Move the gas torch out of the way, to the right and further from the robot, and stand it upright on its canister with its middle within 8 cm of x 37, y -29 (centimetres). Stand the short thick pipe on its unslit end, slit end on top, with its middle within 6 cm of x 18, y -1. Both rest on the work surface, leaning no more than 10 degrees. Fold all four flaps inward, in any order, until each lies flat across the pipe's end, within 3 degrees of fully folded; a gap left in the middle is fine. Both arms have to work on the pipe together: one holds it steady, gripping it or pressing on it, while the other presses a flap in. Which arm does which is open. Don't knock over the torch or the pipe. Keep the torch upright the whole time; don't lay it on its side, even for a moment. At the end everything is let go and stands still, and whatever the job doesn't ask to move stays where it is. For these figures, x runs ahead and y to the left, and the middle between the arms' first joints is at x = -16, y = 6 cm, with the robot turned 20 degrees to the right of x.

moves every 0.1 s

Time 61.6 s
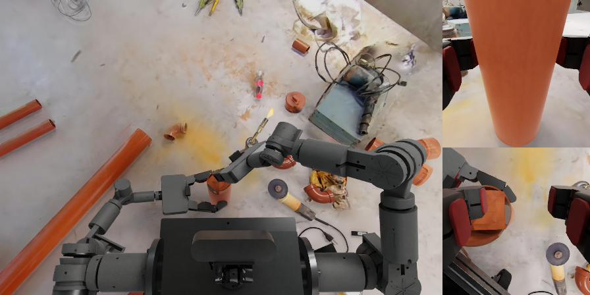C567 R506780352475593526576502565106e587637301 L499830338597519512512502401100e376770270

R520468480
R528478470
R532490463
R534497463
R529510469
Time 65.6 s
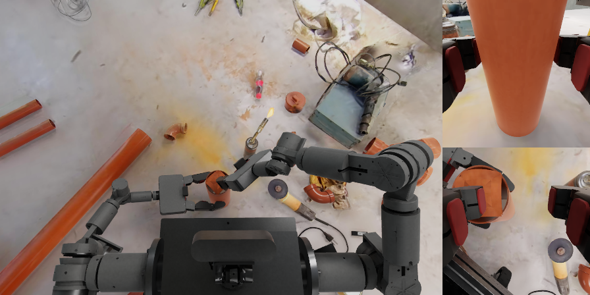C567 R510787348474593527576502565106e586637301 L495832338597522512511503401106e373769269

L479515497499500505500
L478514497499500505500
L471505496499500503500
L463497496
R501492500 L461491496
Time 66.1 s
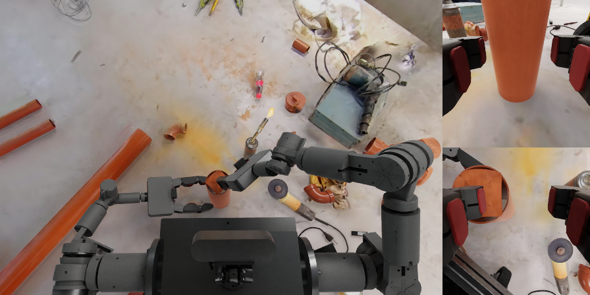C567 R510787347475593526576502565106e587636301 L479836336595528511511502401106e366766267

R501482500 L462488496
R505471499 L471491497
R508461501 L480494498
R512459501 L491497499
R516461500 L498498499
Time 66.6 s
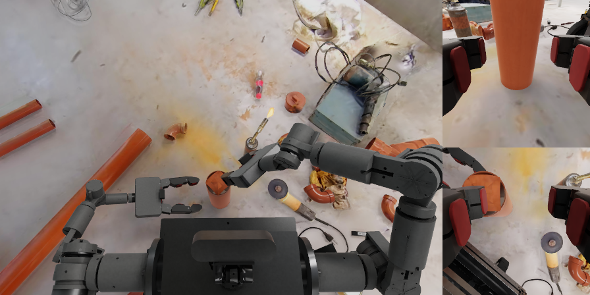C567 R515771347476593526575501566106e595631296 L468833334595528511511502401106e360763265

R512471501
R508481501
R504492500
R501498500
hold
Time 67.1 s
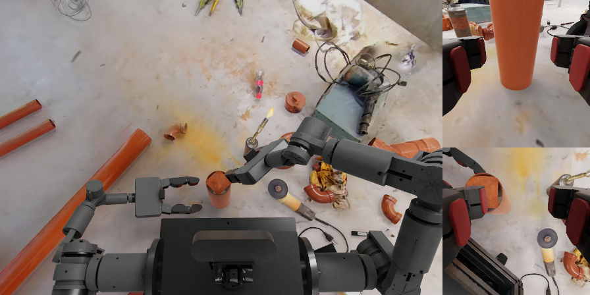C567 R518765347476593526575501566106e601629293 L468833334595528511511502401106e360763265

hold
hold
hold
hold
hold
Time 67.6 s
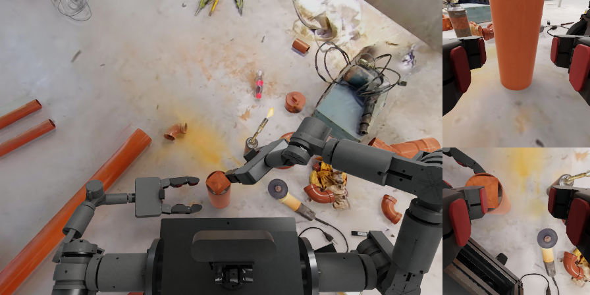C567 R518765347476593526575501566106e601629293 L468833334595528511511502401106e360763265

hold
hold
hold
hold
hold
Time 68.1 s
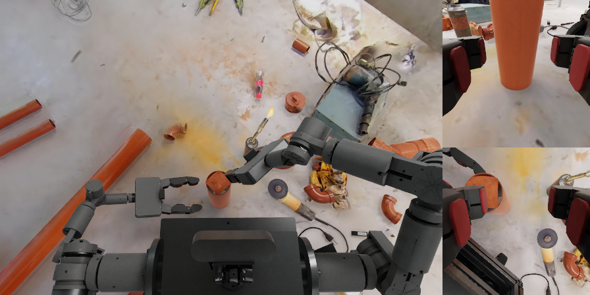C567 R518765347476593526575501566106e601629293 L468833334595528511511502401106e360763265

done
